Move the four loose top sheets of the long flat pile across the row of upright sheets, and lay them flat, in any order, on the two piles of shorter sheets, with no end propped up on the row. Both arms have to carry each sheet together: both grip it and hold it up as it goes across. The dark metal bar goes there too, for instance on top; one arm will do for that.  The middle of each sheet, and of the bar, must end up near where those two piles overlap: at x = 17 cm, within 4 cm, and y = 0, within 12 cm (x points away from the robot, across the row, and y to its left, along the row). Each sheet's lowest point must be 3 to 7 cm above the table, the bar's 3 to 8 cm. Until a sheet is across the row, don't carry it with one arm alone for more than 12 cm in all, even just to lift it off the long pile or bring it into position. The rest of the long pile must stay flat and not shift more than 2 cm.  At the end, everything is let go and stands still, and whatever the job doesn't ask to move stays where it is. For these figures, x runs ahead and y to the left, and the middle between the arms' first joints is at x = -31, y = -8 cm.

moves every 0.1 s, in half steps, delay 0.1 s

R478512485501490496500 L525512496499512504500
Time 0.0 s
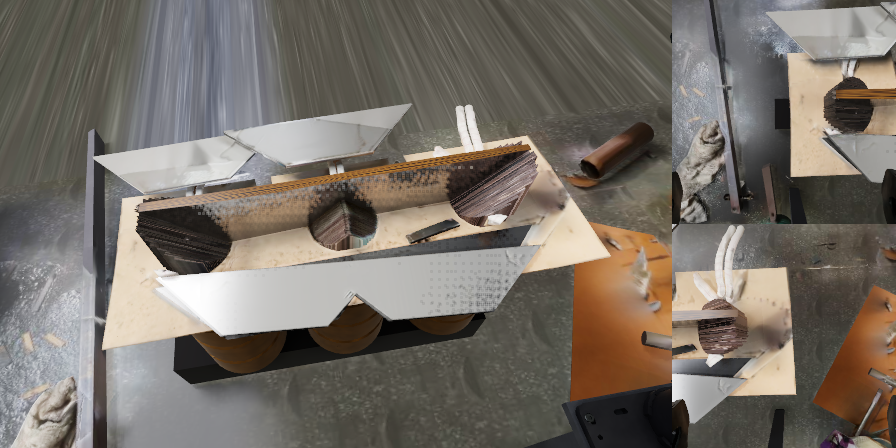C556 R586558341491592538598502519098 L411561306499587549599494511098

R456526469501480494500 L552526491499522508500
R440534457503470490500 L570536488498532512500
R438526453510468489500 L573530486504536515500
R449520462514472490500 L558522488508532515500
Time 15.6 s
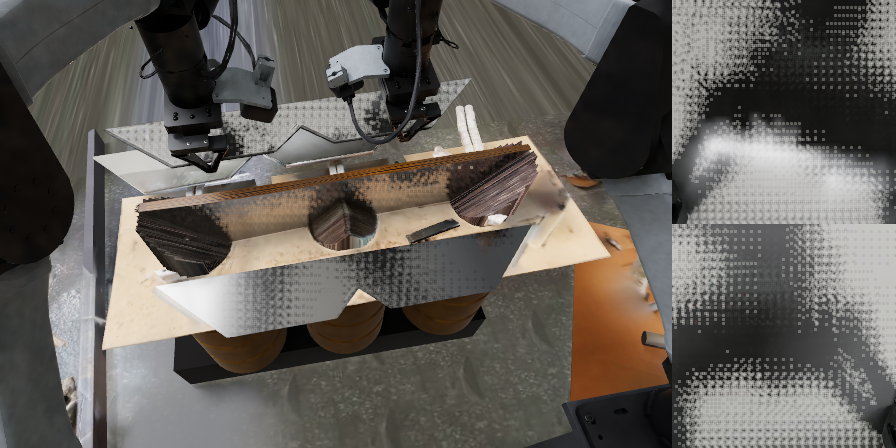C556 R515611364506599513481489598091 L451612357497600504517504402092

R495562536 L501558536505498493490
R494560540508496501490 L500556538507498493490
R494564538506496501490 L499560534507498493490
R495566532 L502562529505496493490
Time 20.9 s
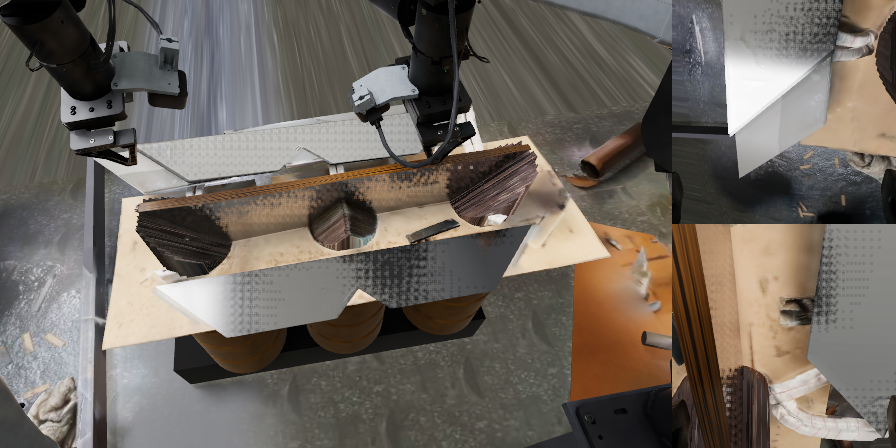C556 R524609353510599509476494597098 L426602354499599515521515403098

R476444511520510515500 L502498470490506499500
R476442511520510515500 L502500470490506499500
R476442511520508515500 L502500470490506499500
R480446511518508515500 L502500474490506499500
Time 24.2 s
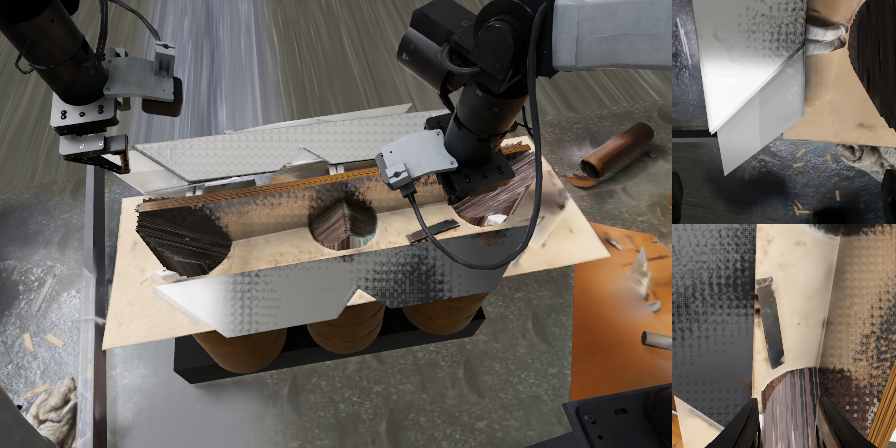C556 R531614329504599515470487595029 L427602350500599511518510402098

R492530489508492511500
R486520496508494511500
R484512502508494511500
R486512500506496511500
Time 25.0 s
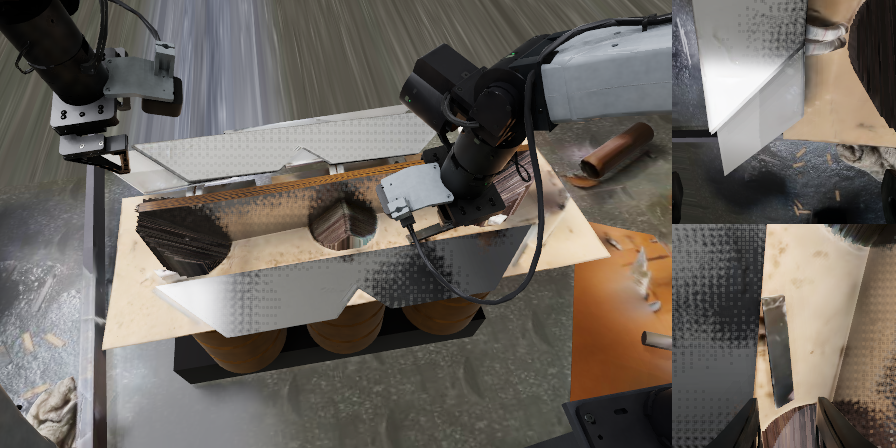C556 R530624328500598519468482593029 L427602350500599511518510402098

R495516491
R495520491
R496520489
R498518488
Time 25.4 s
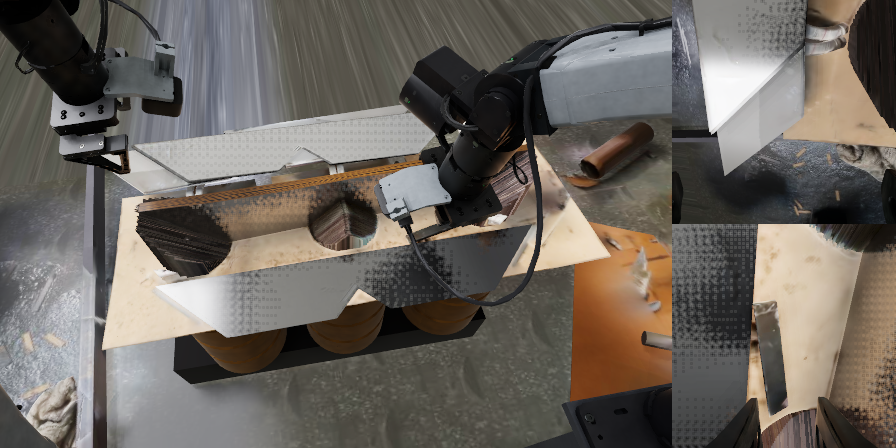C556 R529625329499598521468480593029 L427602350500599511518510402098

R498512488
R500510486
R500510486
R500510486
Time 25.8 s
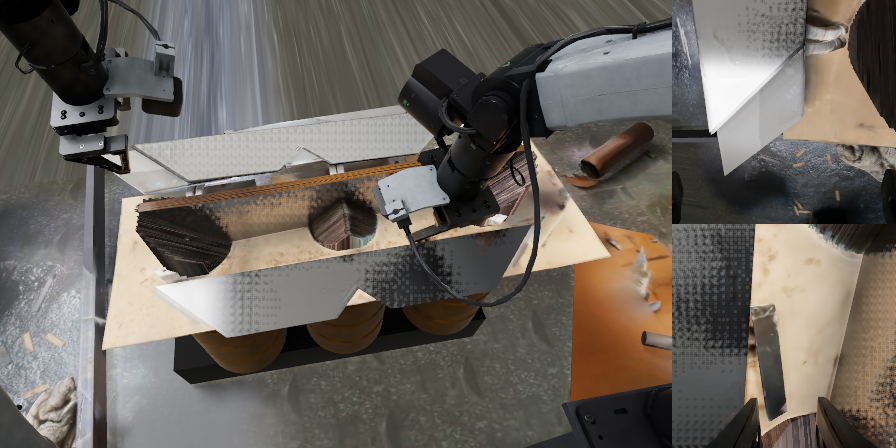C556 R529625329498598521468480592029 L427602350500599510518510402098

R500506486
R497502492
R497500495
R498498498
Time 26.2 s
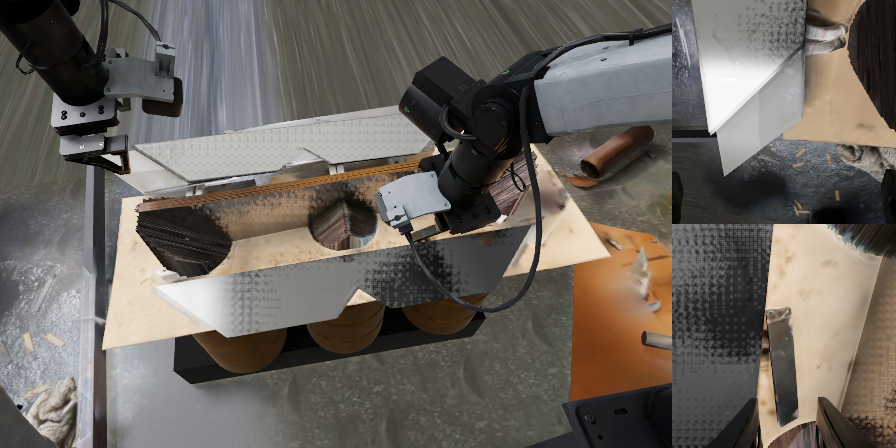C556 R529627328498598519467481593029 L427602350500599510518510402098

hold
hold
hold
R500496500
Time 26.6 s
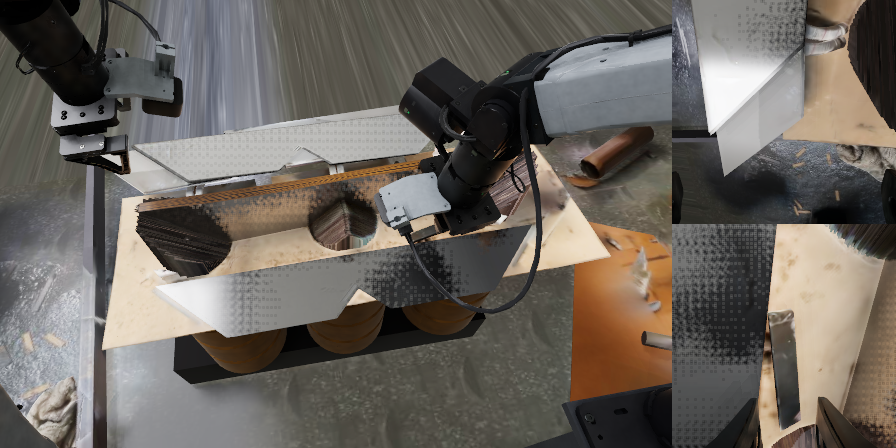C556 R529627327498598519467482593029 L427602350500599510518510402098

R496506501498498498500
R494516501497498495500
R493524503495498493500
R493530507493498493500
R492520511495500495500
R490512515498500498500
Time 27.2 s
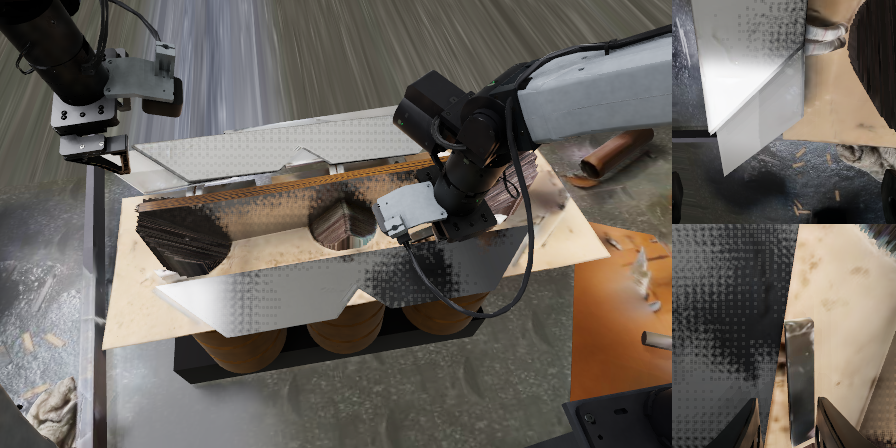C556 R529631326501599515465486593029 L427602350500599510518510402098

R487506516498500498500
R487506516
R487508516
R490510515498502498500
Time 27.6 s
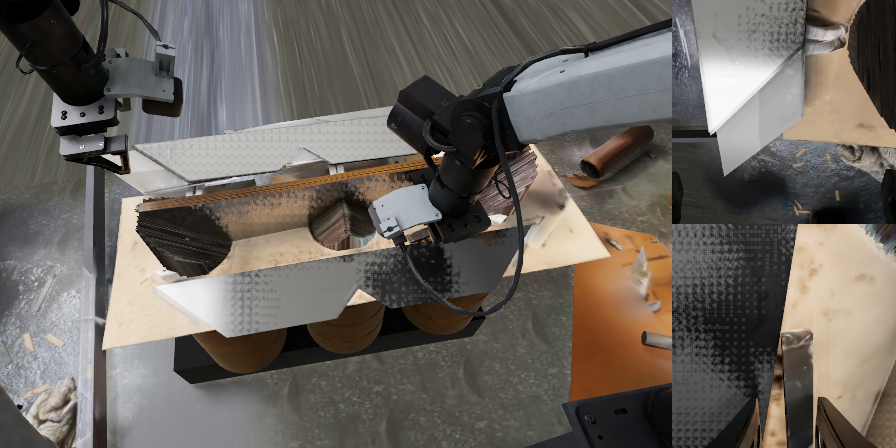C556 R529633327502599514465488593029 L427602350500599510518510402098

R490510515
R490508515
R492506513498502498500
R492506513
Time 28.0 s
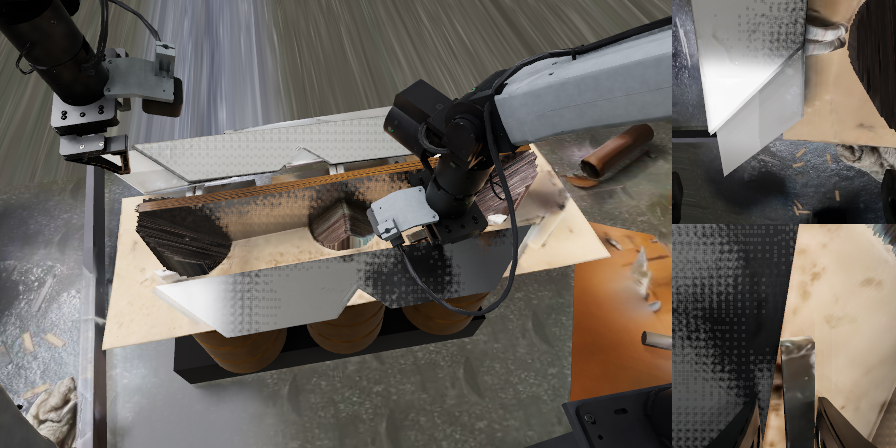C556 R528635327503599513465489593029 L427602350500599510518510402098

R492506513
R495506509
R497506508
R497506508
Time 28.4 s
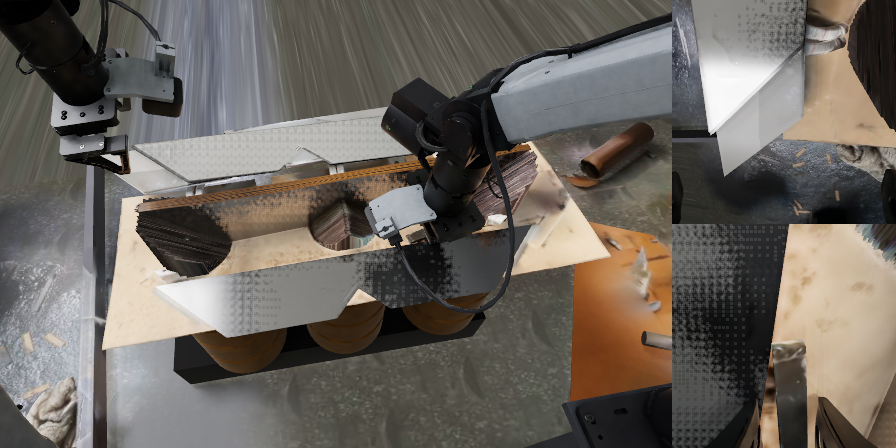C556 R528635328503599513465489593029 L427602350500599510518510402098

R497506508
R499506506
R502506502
R502506502
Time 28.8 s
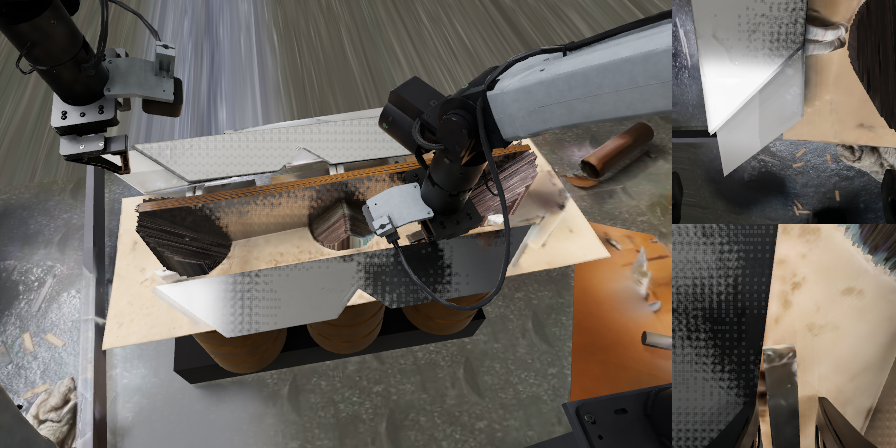C556 R527635328503599513465489593029 L427602350500599510518510402098

R502506502
R502506502
R504506501
R502506500
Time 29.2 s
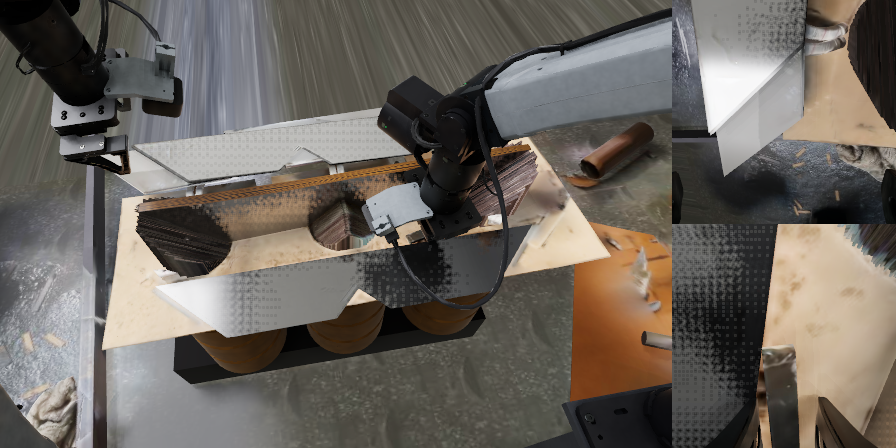C556 R527635328504599512464490593029 L427602350500599510518510402098

R502506502500500500495
R501506504500500500495
R501506504500500500494
R501506504500500500494
R499506504502500500494
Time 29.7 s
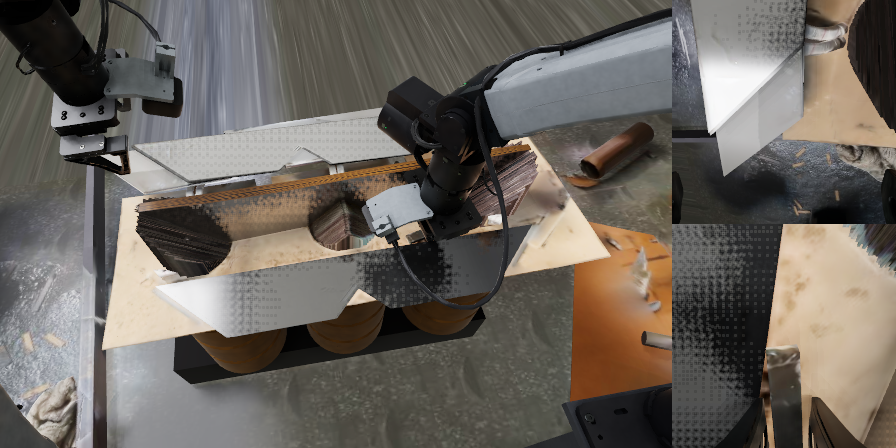C556 R527635328504599511464491593022 L427602350500599510518510402098

R499506506502500500494
R501494504504500501494
R504482501506500503494
R507464497509500505495
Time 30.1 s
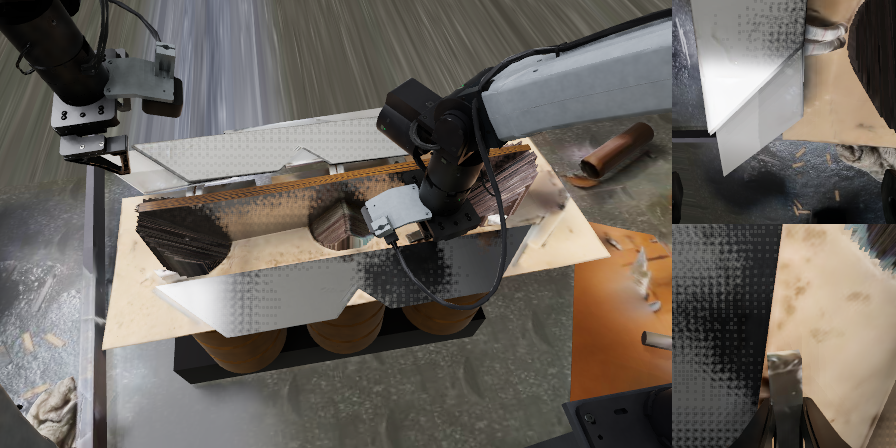C556 R527635328504599511464491593014 L427602350500599510518510402098

R511446496513500510495
R513430492516500513495
R511416494520500517507
R508432497516498513500
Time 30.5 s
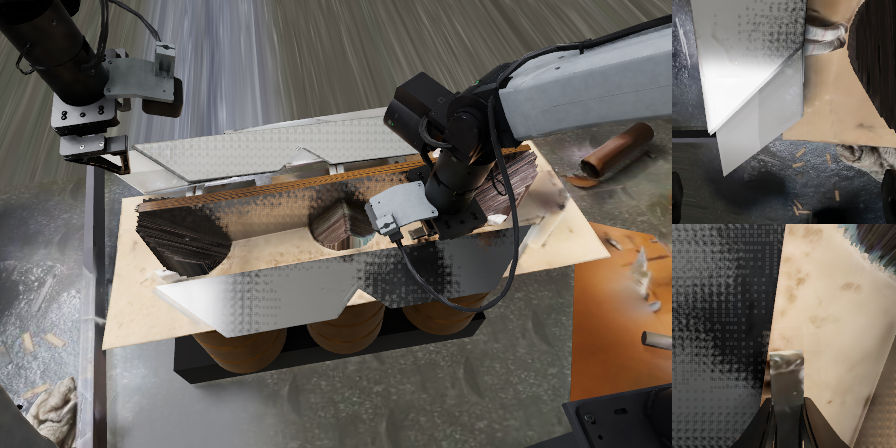C556 R527631327500599515465486593014 L427602350500599510518510402098

R508456497511498508500
R509476495506500503500
R511482494
R509482495
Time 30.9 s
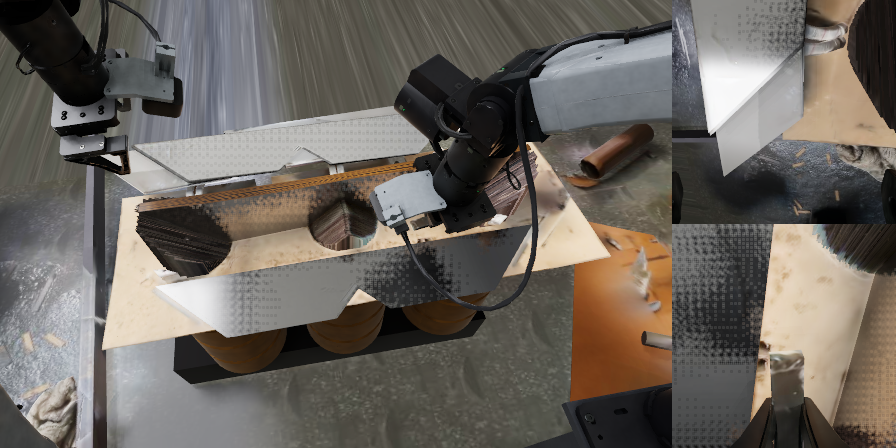C556 R527626328497598519465481592014 L427602350500599510518510402098

R509482495
R507482497
R504484499
R504492501
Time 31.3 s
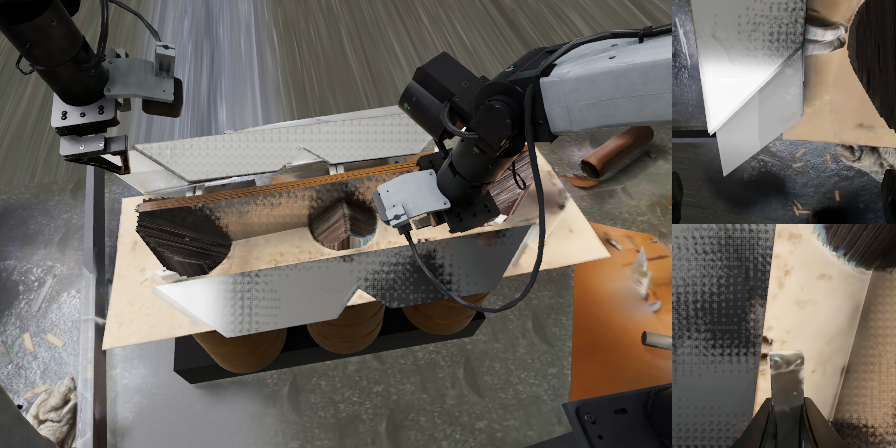C556 R528625327495598520465479592014 L427602350500599510518510402098

hold
R504504499
hold
hold
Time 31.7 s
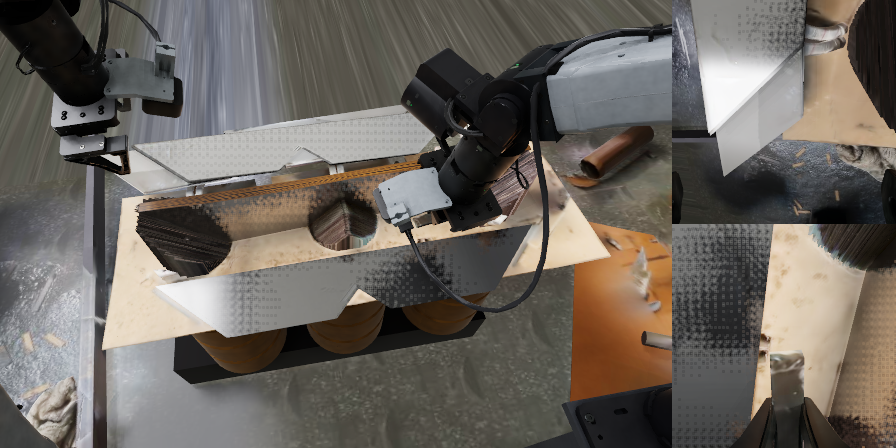C556 R528624327495598521465479591014 L427602350500599510518510402098

hold
R500472500502498500500
R498444498504496499500
R484406512506492499500
R465376529508490501500
R449390543508490501500
R448424541505490497500
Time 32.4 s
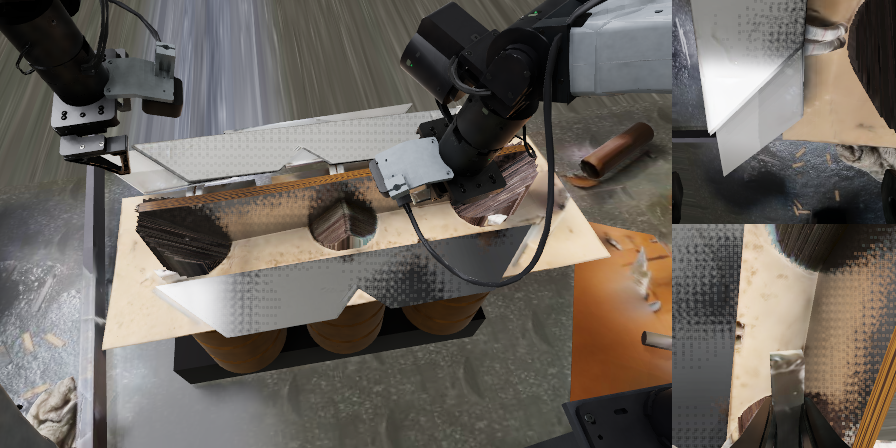C556 R525610331492596525465473590014 L427602350500599510518510402098

R452468535497490490500
R451498541494490487500
R446504551497492490500
R441504556499492494500
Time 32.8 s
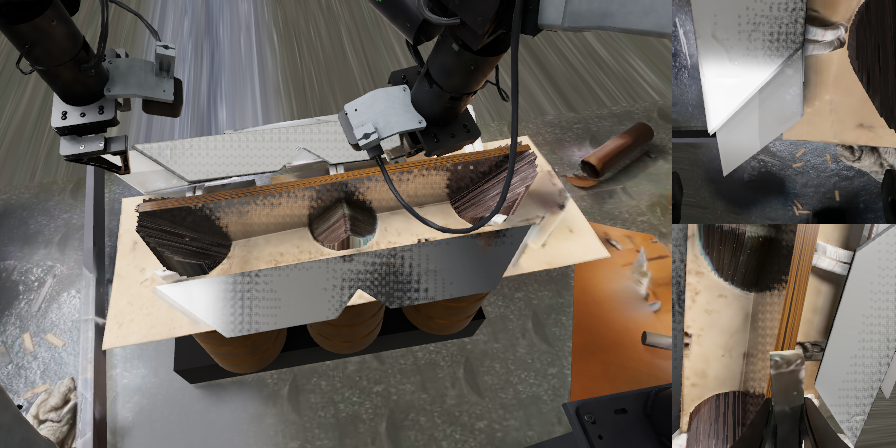C556 R516602339491596528461471588014 L427602350500599510518510402098

R441510560501492494500
R440516562501490494500
R443522560501490494500
R445532561501492494500
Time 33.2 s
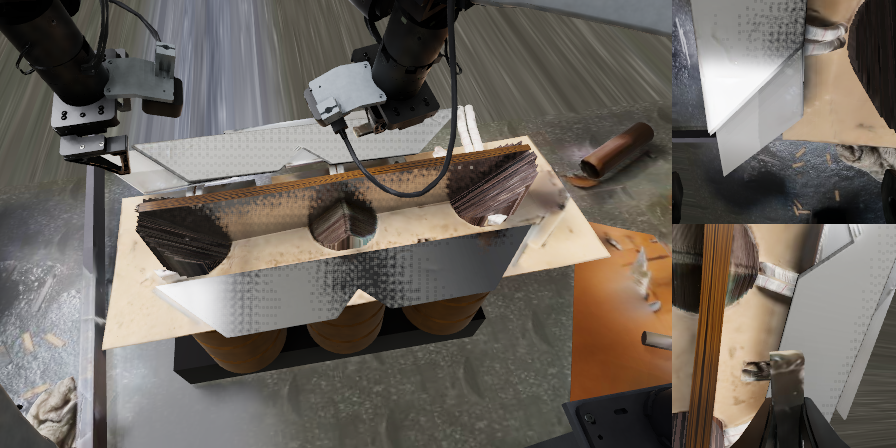C556 R506601349490595529458469586014 L427602350500599510518510402098

R447542561501492494500
R449548559501492494500
R459560548501492494500
R471566534499494494500
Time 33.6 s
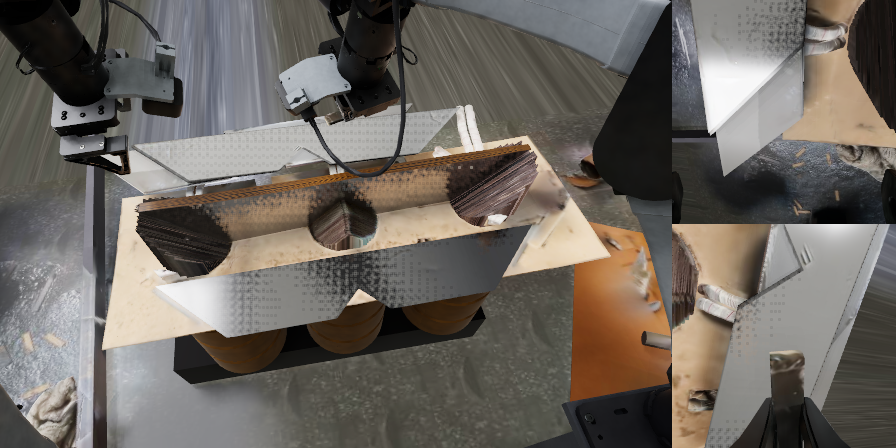C556 R497606359489594531455467583014 L427602350500599510518510402098

R480562523499496496500
R481554521
R481546521
R480544523
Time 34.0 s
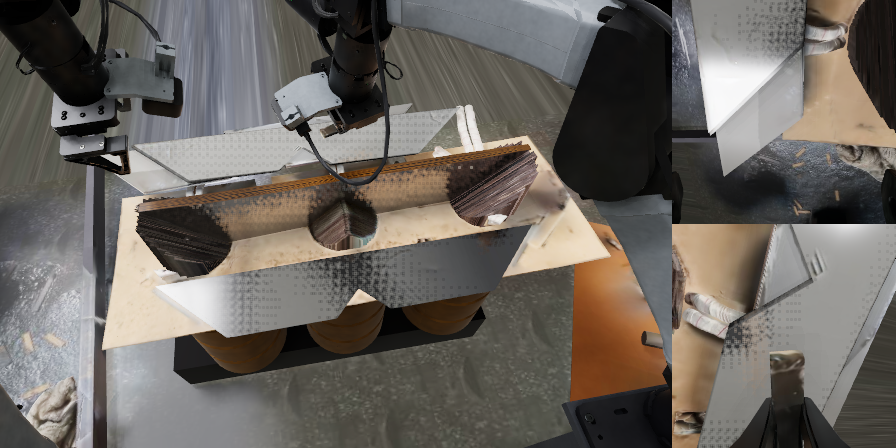C556 R495613361492595529453471583014 L427602350500599510518510402098

R481544521
R485548518
R488552514500498498500
R488552514499498496500
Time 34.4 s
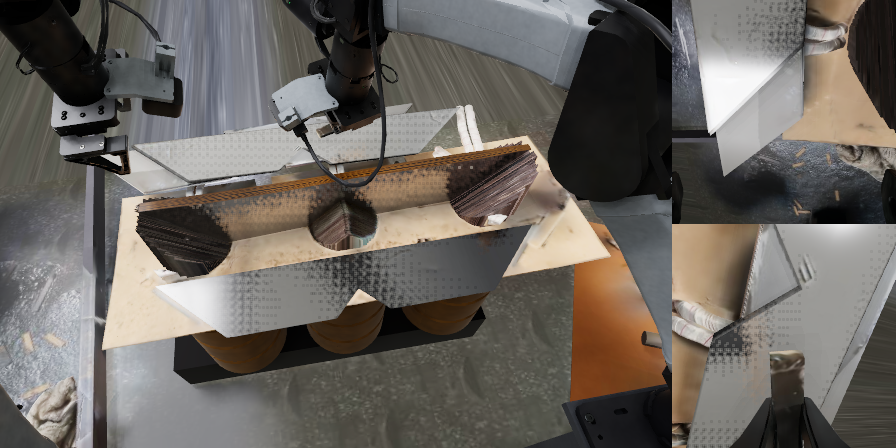C556 R494615362490595530453469583014 L427602350500599510518510402098

R490548513
R490546515
R488534514
R487528516
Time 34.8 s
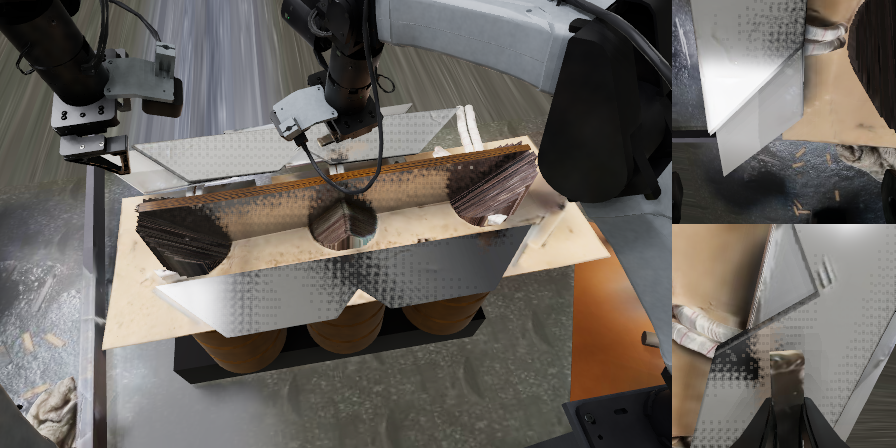C556 R494619362492596528452472583014 L427602350500599510518510402098

R486528516
R487528516
R488528514
R488526514
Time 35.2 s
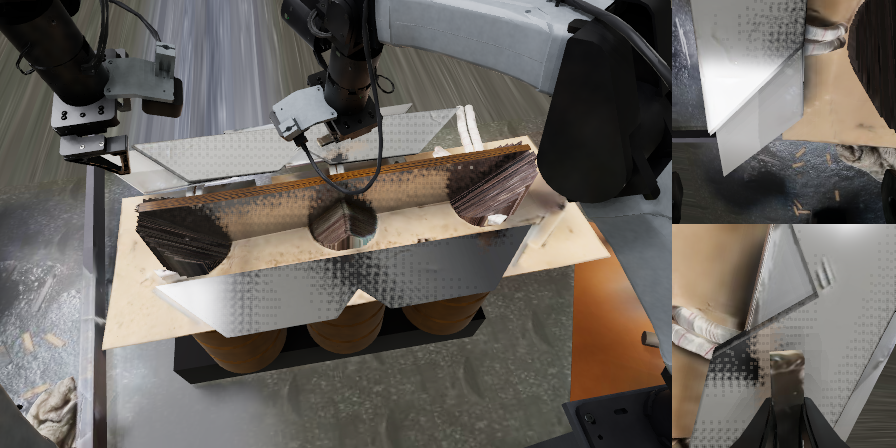C556 R494619362492596528452471583014 L427602350500599510518510402098

R488526514
R488526514
R490522513
R490506511
R493496507
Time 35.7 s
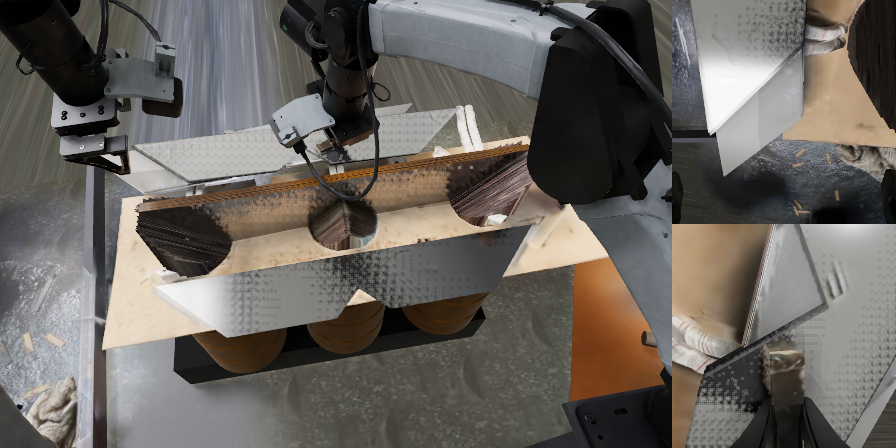C556 R493623363493596528452472583014 L427602350500599510518510402098

R495496503
hold
hold
hold
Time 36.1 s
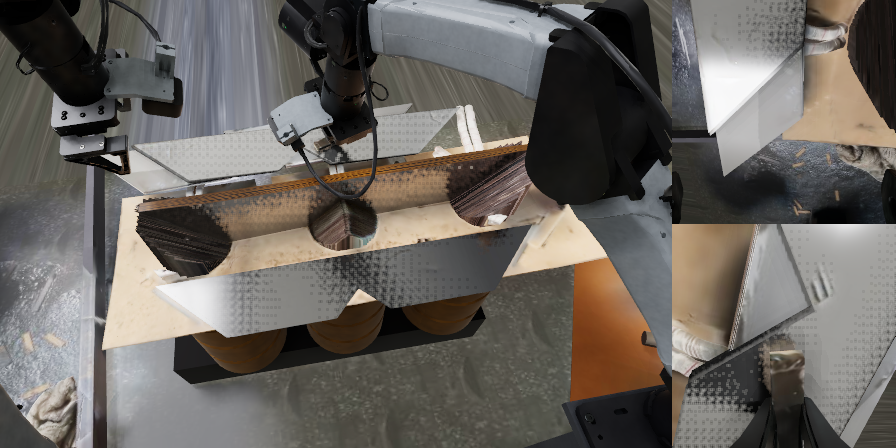C556 R493623364492595529452471583014 L427602350500599510518510402098

R500498500498502500514
R500498500498502500513
R502500498498500500508
R509510491495500495500
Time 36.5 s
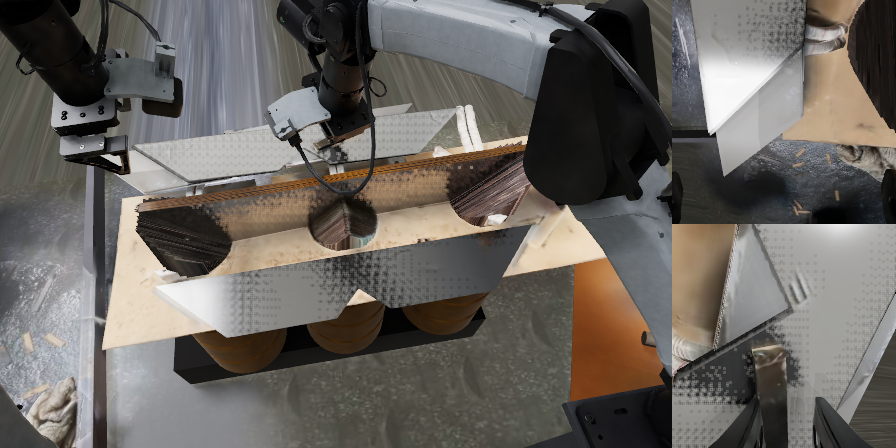C556 R491621365490595531452468582027 L427602350500599510518510402098

R510512489495500495500
R509512491495500495500
R510500489496500497500
R512488488498500500500
R514456484502500502500
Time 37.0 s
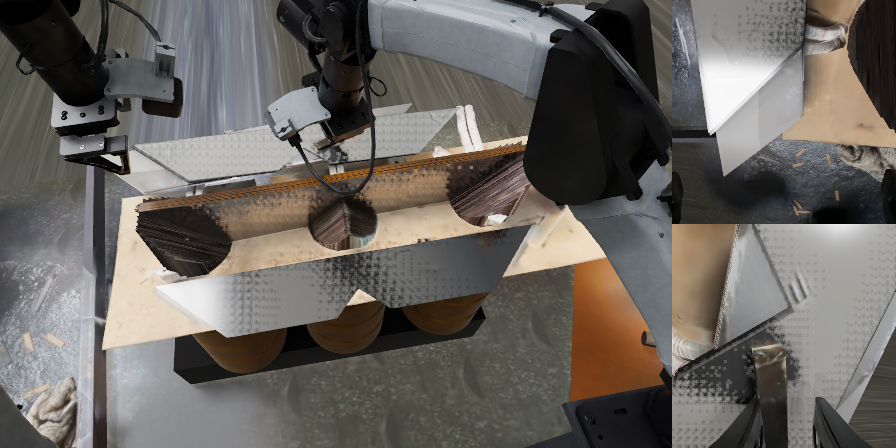C556 R492622365491595530452469582027 L427602350500599510518510402098

R514422484507500507500
R517382482512500512500
R515350482519498519500
R526356475518498517500
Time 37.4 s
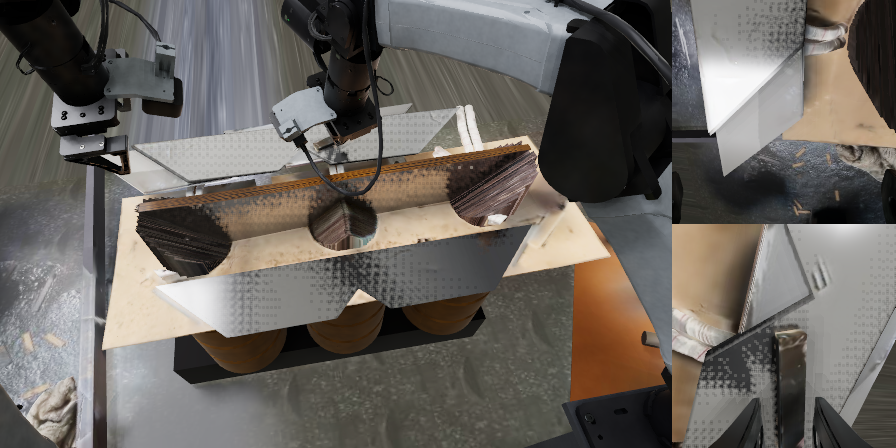C556 R494618363491595530452469582026 L427602350500599510518510402098

R539380469512498512500
R530422478507498507500
R518454488505500505500
R511472496
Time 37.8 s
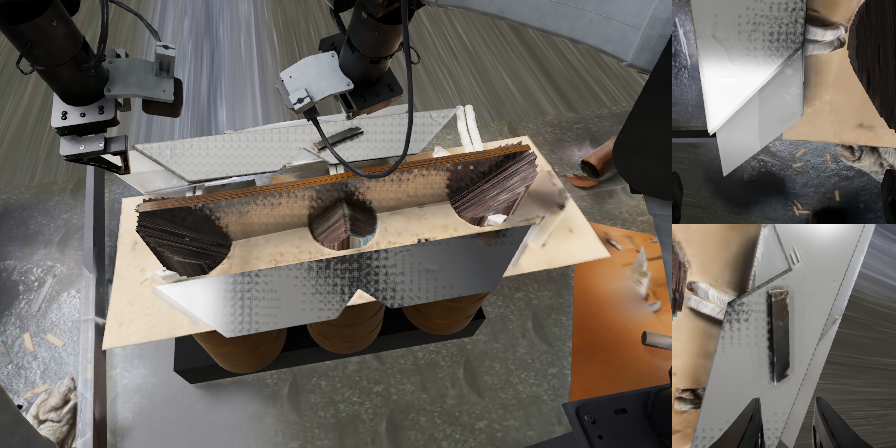C556 R498603359486593535453463580026 L427602350500599510518510402098

R510474497
R508468499505500505500
R508466501505500505500
R506466501505500505500
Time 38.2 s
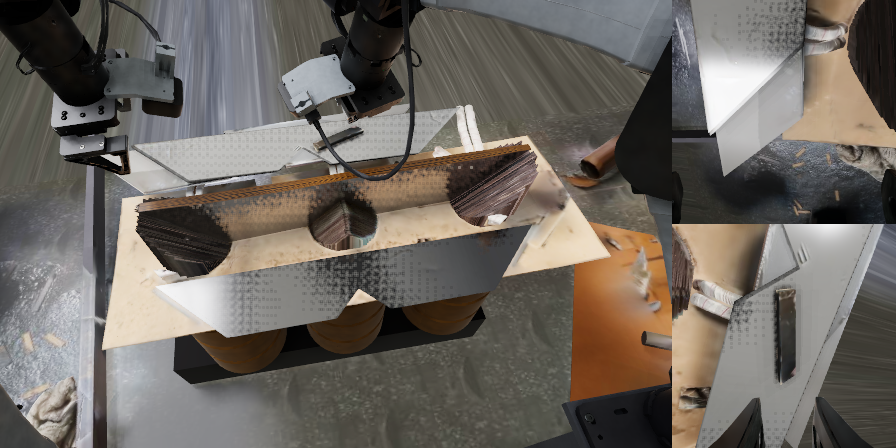C556 R498604358487593534453464581026 L427602350500599510518510402098

R504470503505500505500
R502484500
hold
R500506500
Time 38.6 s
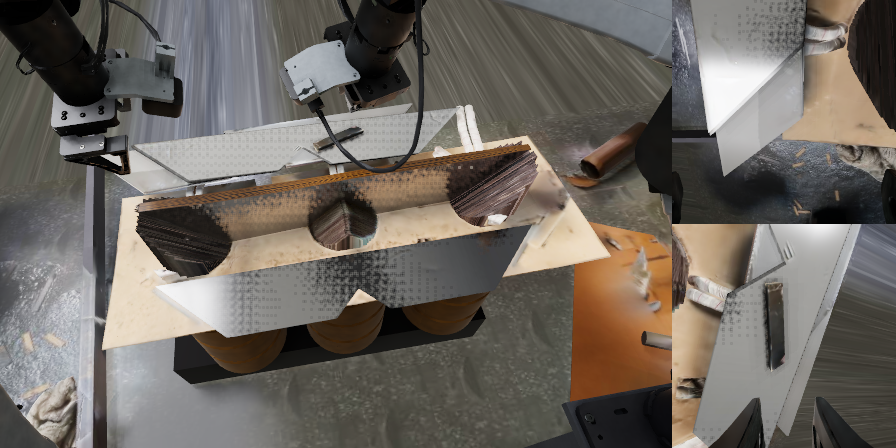C556 R499599358485592537454461580026 L427602350500599510518510402098

R498506502
R497504504
R497502504
R497502504
R497502504
R497502504
R498502502
R498502502
R498502502
R498502502
R498502502
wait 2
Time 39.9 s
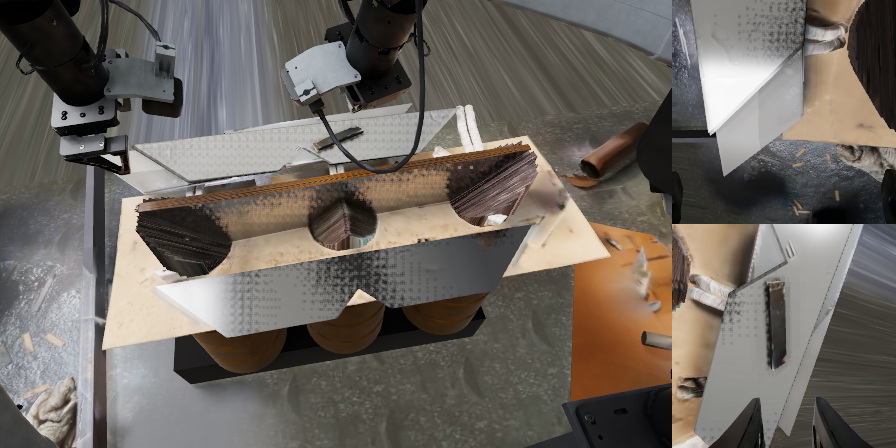C556 R499600358485592537454461580026 L427602350500599510518510402098

hold
hold
hold
hold
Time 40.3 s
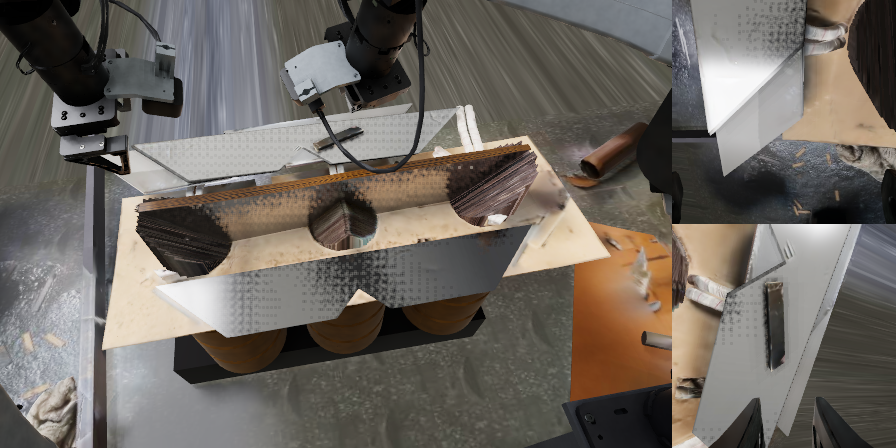C556 R499599358485592537454460579026 L427602350500599510518510402098

hold
hold
hold
hold
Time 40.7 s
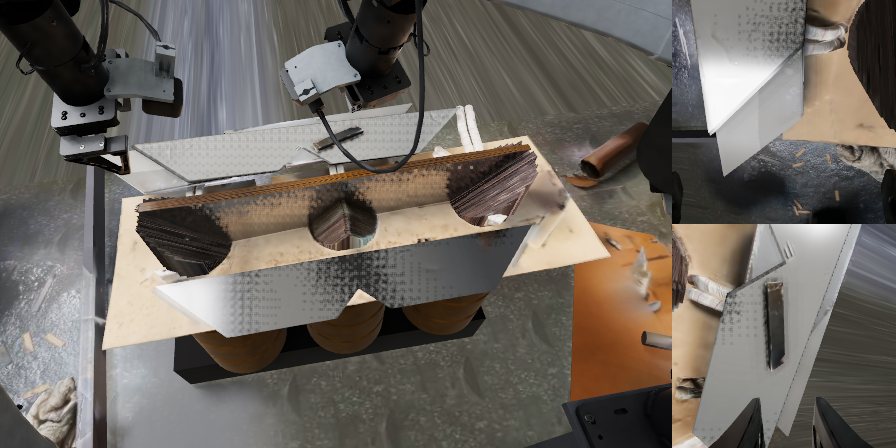C556 R499599358485592537454460579027 L427602350500599510518510402098

hold
hold
hold
hold
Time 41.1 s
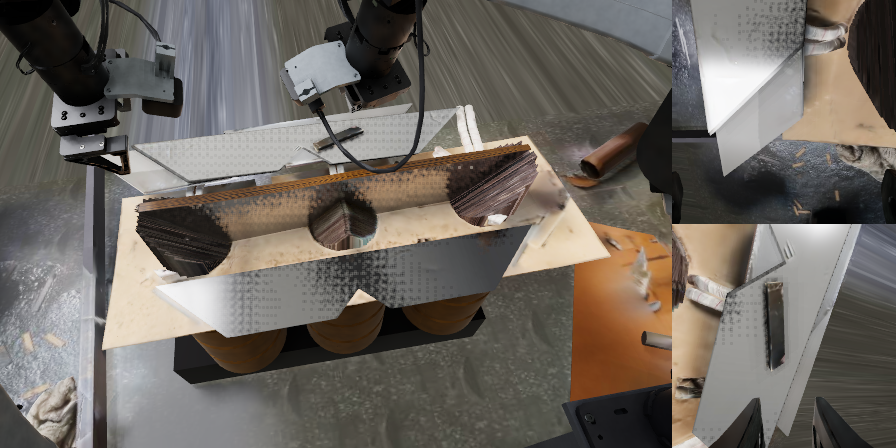C556 R499599358485592537454460579027 L427602350500599510518510402098

done
